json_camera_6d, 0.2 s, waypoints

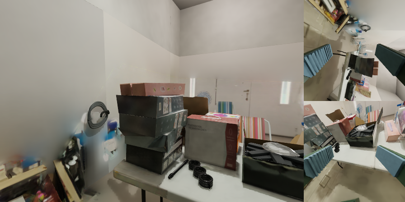R 475 148 243, 2 28 96, 94 31 -11, 86. L -476 138 241, 0 25 97, -2 -97 25, 86. Base. Head 0 6. Camera 424, 0 -99 -10
{"right": {"position": [0.475, 0.148, 0.243], "rotation": [0.327, -0.910, 0.254, 0.945, 0.308, -0.112], "gripper": 0.086}, "left": {"position": [-0.476, 0.138, 0.241], "rotation": [-1.000, 0.024, -0.008, -0.025, -0.968, 0.251], "gripper": 0.086}, "base": [0.000, 0.000, 0.000], "head": [0.000, 0.105]}

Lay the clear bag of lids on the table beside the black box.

{"right": {"position": [0.475, 0.148, 0.243], "rotation": [0.327, -0.910, 0.254, 0.945, 0.308, -0.112], "gripper": 0.086}, "left": {"position": [-0.476, 0.138, 0.241], "rotation": [-1.000, 0.024, -0.008, -0.025, -0.968, 0.251], "gripper": 0.086}, "base": [0.010, 0.000, 0.021], "head": [0.000, 0.105]}
